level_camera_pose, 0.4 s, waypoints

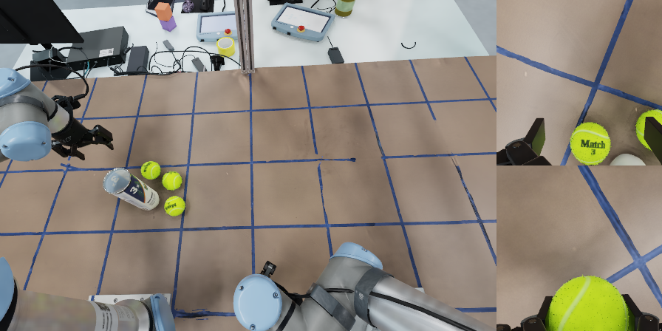R -12 723 -44, 0 100 0, -52 0 -86, 64. L -526 642 350, 0 100 0, 93 0 38, 88. Camera 784, -5 91 41, 100 6 0
R497681239500600500448500414064 L369661337500600500593500538088

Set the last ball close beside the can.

R459668265500600500423500436024
